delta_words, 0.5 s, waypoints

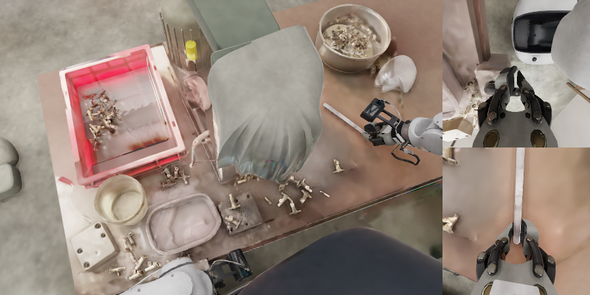R 469 918 431, -40 84 38, 68 0 73, 13. L -15 895 -34, 24 97 -4, 44 -15 -89, 0. Camera 937, 0 92 38, 100 0 0

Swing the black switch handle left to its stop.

R up 1 away 1 tipaway 0 open 17 L left 4 up 32 away 7 ccw 2 tipleft 1 open 13
